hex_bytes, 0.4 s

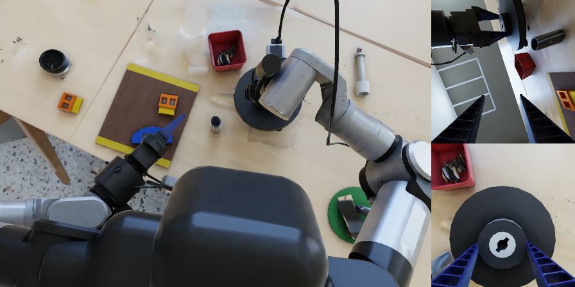R 141 895 327, -1 94 33, 100 1 2, 73. L -85 819 234, 67 20 72, -31 95 2, 56. Camera 983, 0 98 22, 100 0 0

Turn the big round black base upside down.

83464C6428AE7EBA35B2C92D7A585780080080074C
